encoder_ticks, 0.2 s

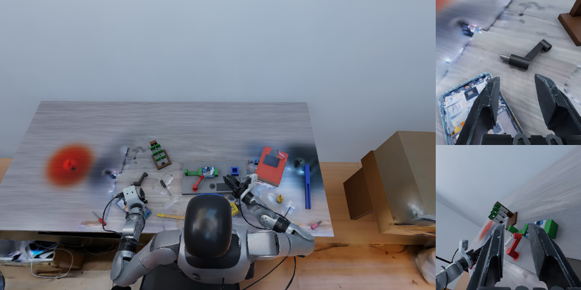R joints -12 -52 47 -27 88 -17 3, 275 -40 132, 73 68 -1, 43 -48 -77, 25. L joints 27 52 13 -16 -60 16 19, 243 357 30, 81 31 -50, 35 -94 -1, 38. Camera -99 -28 1049, 50 3 -87, 2 -100 -2
1911,1460,2587,1745,3047,1854,2085,25,2350,2635,2200,1861,1364,2225,2268,38

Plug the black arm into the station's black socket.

1911,1460,2587,1745,3047,1854,2085,25,2272,2787,2207,1947,1280,2347,2139,32
